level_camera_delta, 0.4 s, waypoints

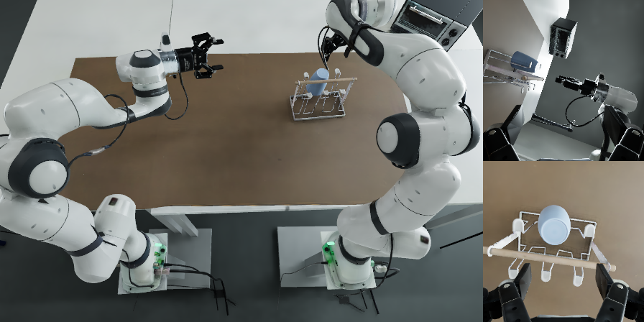R 345 810 796, -1 100 0, 97 0 23, 74. L -73 732 739, 91 19 36, 8 -95 31, 87. Camera 1074, -1 91 41, 100 1 0

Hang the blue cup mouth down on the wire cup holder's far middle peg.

done
